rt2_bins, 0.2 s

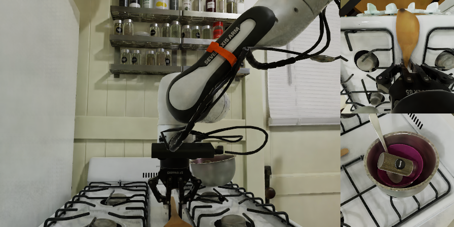R 500 194 13, 0 0 -100, 52 85 0, 20. Camera 47 529 209, 81 -58 9, -58 -82 0

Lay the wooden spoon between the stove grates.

0 128 128 128 128 128 128 244
